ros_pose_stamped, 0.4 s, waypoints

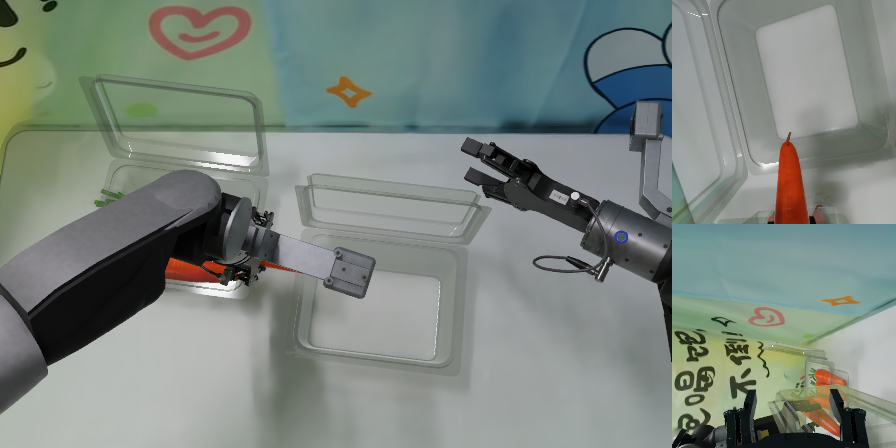R 517 -117 227, 60 78 -17, -2 -20 -98, 70. L 475 133 109, 22 -13 -97, -90 37 -25, 30. Camera 174 66 988, 35 -3 -94, -8 -100 0
right_pose: {position: {x: 0.5170, y: -0.1166, z: 0.2274}, orientation: {x: -0.737, y: 0.205, z: -0.239, w: 0.598}}
right_gripper: {position: 0.0703}
left_pose: {position: {x: 0.4751, y: 0.1334, z: 0.1085}, orientation: {x: -0.551, y: 0.824, z: -0.115, w: 0.055}}
left_gripper: {position: 0.0299}

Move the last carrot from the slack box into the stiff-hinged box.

right_pose: {position: {x: 0.5170, y: -0.1164, z: 0.2274}, orientation: {x: -0.737, y: 0.205, z: -0.239, w: 0.598}}
right_gripper: {position: 0.0704}
left_pose: {position: {x: 0.5510, y: 0.2150, z: 0.0991}, orientation: {x: -0.569, y: 0.811, z: -0.135, w: 0.009}}
left_gripper: {position: 0.0154}
